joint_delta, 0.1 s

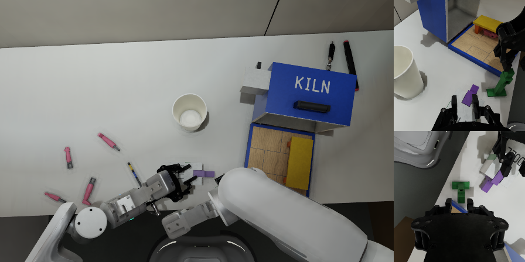R joints 91 19 -105 -78 10 29 71, 440 -54 128, 0 0 -100, 86 51 0, 25. L joints -26 30 38 -84 -21 23 -34, 486 41 100, 44 -74 -51, -86 -51 1, 24. Camera 444 10 866, 19 1 -98, 1 -100 -1

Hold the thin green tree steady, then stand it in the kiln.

R501498497502500496499499 L500500500500500500500501
